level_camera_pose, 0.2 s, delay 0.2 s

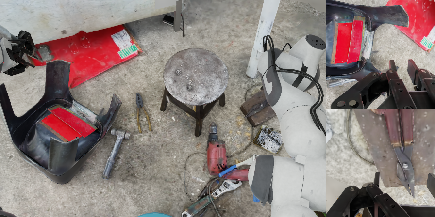R 422 1108 568, -14 99 -4, 30 0 -95, 70. L -406 798 530, 12 95 29, 36 -31 88, 24. Camera 1226, 0 91 42, 100 0 0
R606777392486599496530500405070 L399699383512595529536469588024

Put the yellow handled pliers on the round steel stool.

R592773376482598502510504401070 L399699382512595529536469588024
